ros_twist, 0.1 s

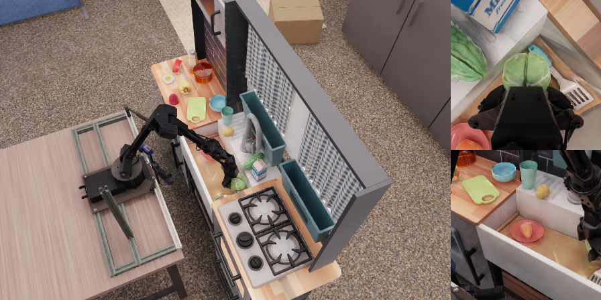R 326 -119 -37, 16 -9 -98, -71 -70 -5, 53. Camera 27 -741 1214, 22 50 -84, 91 -42 -1

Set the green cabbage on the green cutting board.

twist: {linear: {x: 0.017, y: -0.011, z: 0.037}, angular: {x: 0.00, y: 0.00, z: 0.00}}
gripper: {position: 0.049}
